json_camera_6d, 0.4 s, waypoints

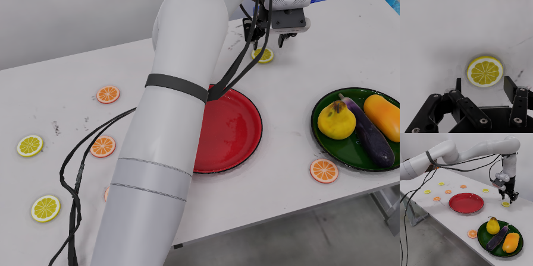R 173 -227 966, 3 40 92, -99 10 -2, 62. Camera 707, -4 -58 -81
{"arm": {"position": [0.173, -0.227, 0.966], "rotation": [0.102, 0.911, -0.400, -0.994, 0.104, -0.017], "gripper": 0.062}}

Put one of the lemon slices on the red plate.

{"arm": {"position": [0.165, -0.222, 0.984], "rotation": [0.084, 0.912, -0.402, -0.996, 0.088, -0.009], "gripper": 0.062}}
